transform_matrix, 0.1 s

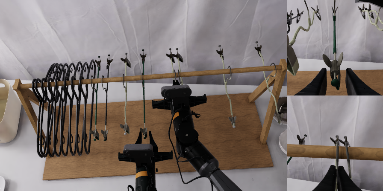R 547 5 331, 97 16 -16, 17 -99 1, 2. L 401 95 251, 99 10 -13, 10 -99 0, 23. Camera 10 -1 1075, 55 12 -83, 10 -99 -8
right matrix: 0.158 0.166 0.973 0.547 0.034 -0.986 0.163 0.005 0.987 0.007 -0.161 0.331; gripper: 0.002
left matrix: 0.126 0.102 0.987 0.401 0.009 -0.995 0.101 0.095 0.992 -0.004 -0.126 0.251; gripper: 0.023

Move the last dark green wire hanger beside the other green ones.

right matrix: 0.158 0.167 0.973 0.547 0.034 -0.986 0.163 0.005 0.987 0.007 -0.161 0.331; gripper: 0.000
left matrix: 0.126 0.098 0.987 0.402 0.011 -0.995 0.097 0.095 0.992 -0.001 -0.126 0.250; gripper: 0.019
